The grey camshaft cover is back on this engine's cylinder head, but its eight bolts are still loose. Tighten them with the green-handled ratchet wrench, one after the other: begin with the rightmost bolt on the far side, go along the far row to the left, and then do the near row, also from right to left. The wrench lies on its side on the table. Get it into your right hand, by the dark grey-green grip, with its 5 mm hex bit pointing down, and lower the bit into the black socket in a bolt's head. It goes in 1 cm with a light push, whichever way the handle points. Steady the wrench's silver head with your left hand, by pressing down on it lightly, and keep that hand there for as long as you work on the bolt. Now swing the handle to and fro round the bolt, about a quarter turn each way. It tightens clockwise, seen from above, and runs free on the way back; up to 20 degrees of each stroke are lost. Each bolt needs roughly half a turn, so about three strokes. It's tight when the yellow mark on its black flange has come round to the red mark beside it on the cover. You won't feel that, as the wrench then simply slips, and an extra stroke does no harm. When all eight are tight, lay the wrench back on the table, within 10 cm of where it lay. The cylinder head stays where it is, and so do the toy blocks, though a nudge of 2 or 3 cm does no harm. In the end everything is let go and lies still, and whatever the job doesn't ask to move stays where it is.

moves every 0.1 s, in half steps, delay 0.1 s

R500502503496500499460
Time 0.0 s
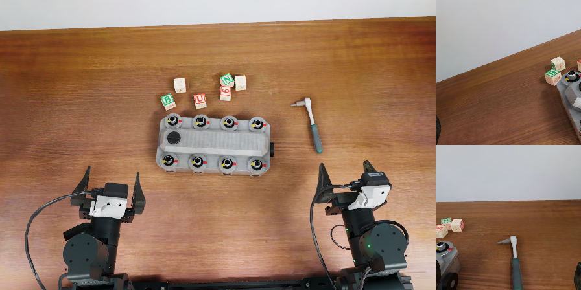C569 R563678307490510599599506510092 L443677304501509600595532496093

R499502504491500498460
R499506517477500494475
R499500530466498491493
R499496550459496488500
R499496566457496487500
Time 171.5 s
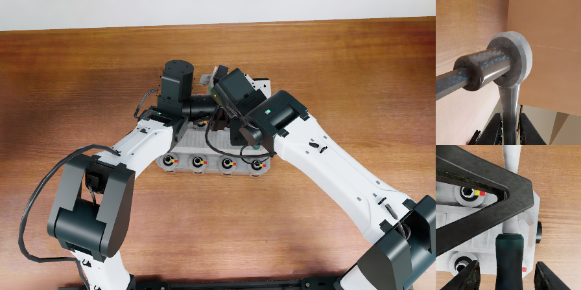C569 R518680327504592538600494503022 L520679340597522512521403511011

R501492498502502501473
R498492499500500503483
R498492499500502503483
R498492499500502503483
R498492499 L502500501500500500531
R498492499 L502500501500500500531
R498492499 L502500501500500500521
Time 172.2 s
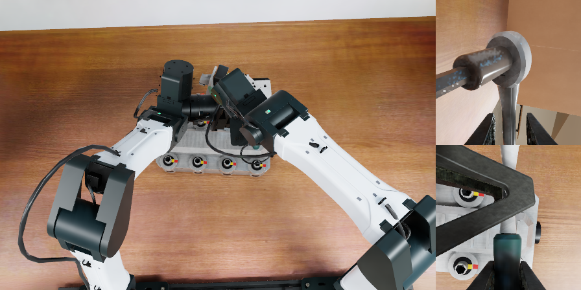C569 R518680327504592538600494502017 L520678340597522512521403511041

R497492500 L502504501
R499492502 L502504501
R499492502 L502504501
R499492502 L499504502
R499492502 L497504500
R502492504 L477500497
R505494504 L458496495
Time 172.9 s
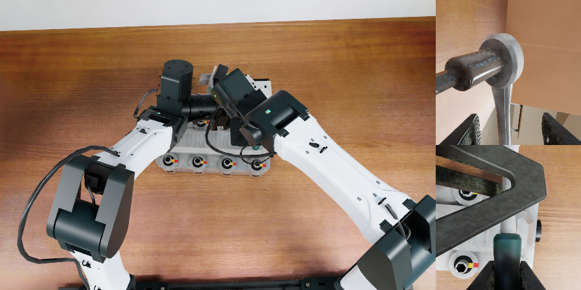C569 R518680327504593537600495502017 L519678340597522512521403511041

R534504514503496502490 L431488491
R564514522506492502490 L417482486
R608530531506488502490 L411474478
R630544532504482498490 L410468472506504499500
R639560531502476497490 L410456472510506497500
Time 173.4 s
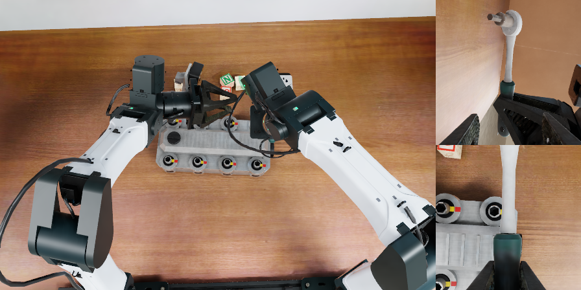C569 R534683334501591543600499499017 L503673338596524513521404518041

R636572528501470498490 L412442476515506497500
R618602522498468499490 L430440486522508497500
R600628518500466500490 L449448490528508497500
R556640503496468499490 L474468495527508498500
R521652489488472499490 L488486496520506498500
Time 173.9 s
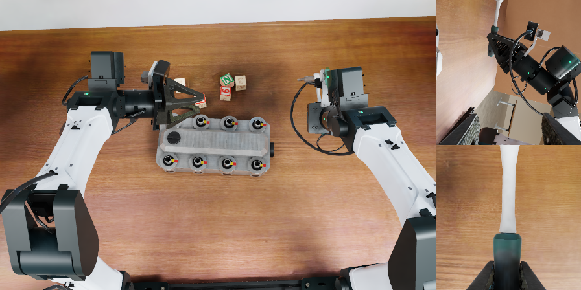C569 R562699344499586550600499505018 L489664335596523513521404516041

R496632479484478500490 L497494498512504497500
R487602477488484503490 L498498496507504498500
R491572483492490504490
R495562483493492502490
R495556481492494501490
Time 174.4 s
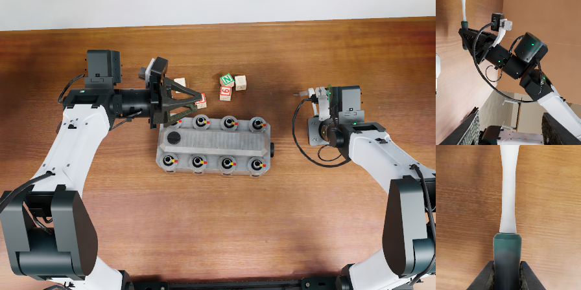C569 R562715344495588548599499512018 L488663335597522512521403510041

R496550479492494501490
R495540481492494501490
R495534481492494501490
R495534483492494501490 L499504502
R494534482492494501490 L500504503
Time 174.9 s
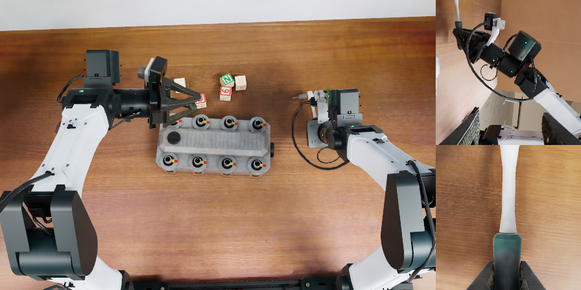C569 R562717343495588547599499513018 L488663335597521512520403510041

R494532482492494501490 L500504503
R495526483493496502490 L500506503
R496514492 L500506503
R497506498 L502506501
L502506501
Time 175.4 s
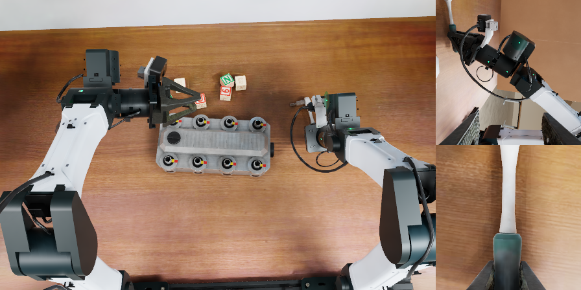C569 R561721341493590544599500515018 L488663335597521512520403509041

L500506500
L500506500
L500506500
L500504500
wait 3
R503502500
R502506501
R501506498
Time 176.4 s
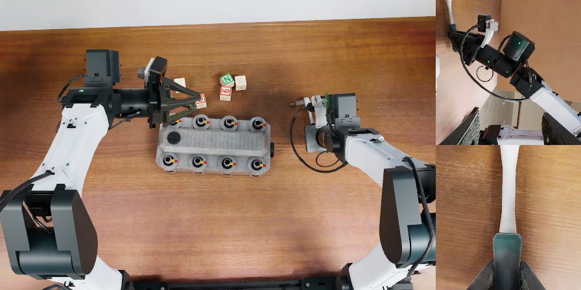C569 R561721341493589544599501515018 L488663335597521512520403510041

R501504498
R501502498500500500514
R501502498498500499507
R501502498498500499505
R501504496
